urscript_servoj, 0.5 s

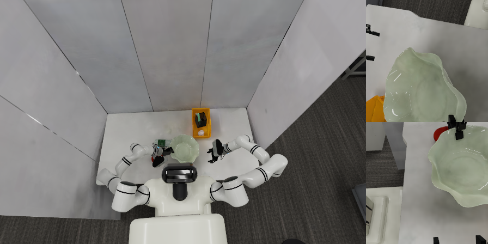R joints 25 63 -128 -92 -74 -59 107, 272 -203 132, 1 50 -87, 100 -1 0, 58. L joints -23 -97 114 101 118 66 -60, 319 54 123, 20 -56 -80, -27 76 -60, 4. Camera -120 -20 1400, 47 -1 -88, -4 -100 -1
servoj([0.4447, 1.0910, -2.2357, -1.5997, -1.2999, -1.0299, 1.8695]) # right
rq_move(3) # right
servoj([-0.3929, -1.6899, 1.9911, 1.7666, 2.0674, 1.1455, -1.0465]) # left
rq_move(237) # left

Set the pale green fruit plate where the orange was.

rq_move(1) # right
servoj([-0.3744, -1.8169, 2.1075, 1.6489, 2.1353, 1.0348, -0.9340]) # left
rq_move(255) # left
